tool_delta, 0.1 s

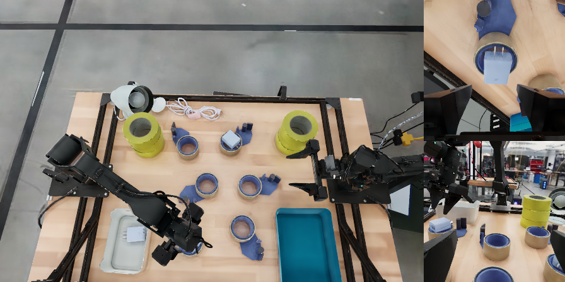R 242 829 283, -100 0 -2, -2 -6 100, 80. L -77 919 90, 28 94 -20, 58 0 81, 65. Camera 1040, 0 91 42, 100 0 0

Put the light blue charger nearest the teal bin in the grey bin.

R500500500500500500500 L499502506501501502501
